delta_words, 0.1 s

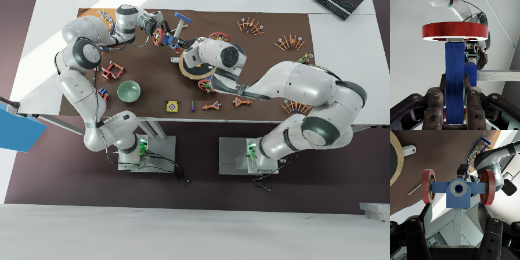R -68 788 617, -54 58 61, -78 -61 -11, 64. L -128 842 673, 63 -24 -74, 45 -66 60, 23. Camera 1142, 0 97 25, 100 0 0

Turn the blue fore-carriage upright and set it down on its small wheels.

R left 6 up 1 away 7 tipleft 1 close 1 L right 0 tipaway 0 close 23
